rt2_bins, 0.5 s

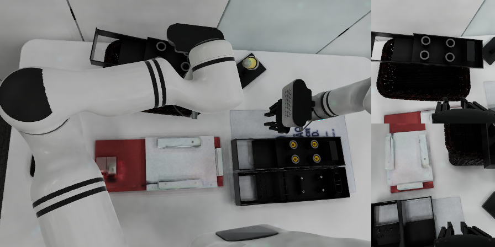R 322 -136 125, 6 25 -97, 99 -10 4, 15. L 358 112 204, 20 -2 -98, -8 -100 0, 24. Camera 148 208 858, 22 -14 -97, -4 -99 14

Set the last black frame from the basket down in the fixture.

0 133 171 139 128 124 124 188 152 162 126 130 119 124 154
